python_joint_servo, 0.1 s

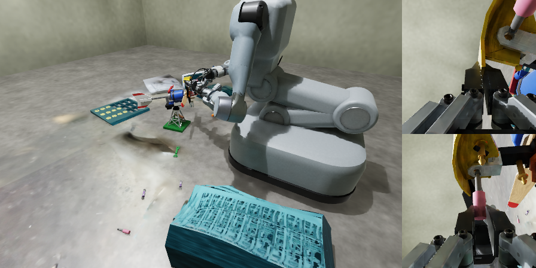R joints -43 27 -35 101 134 -24 -26, 382 -47 346, 37 92 -11, -17 -5 -98, 13. L joints 69 -59 24 -101 42 24 -40, 435 14 348, 95 -29 13, -1 -41 -91, 3. Camera -277 1069 770, 41 -73 -54, -87 -49 1
right.servo_j([-0.743, 0.463, -0.618, 1.771, 2.331, -0.422, -0.452])
right.gripper.move(0.013)
left.servo_j([1.196, -1.038, 0.425, -1.763, 0.739, 0.417, -0.704])
left.gripper.move(0.003)

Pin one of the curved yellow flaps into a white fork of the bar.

right.servo_j([-0.736, 0.475, -0.618, 1.765, 2.332, -0.425, -0.445])
right.gripper.move(0.000)
left.servo_j([1.196, -1.038, 0.424, -1.763, 0.739, 0.416, -0.703])
left.gripper.move(0.000)
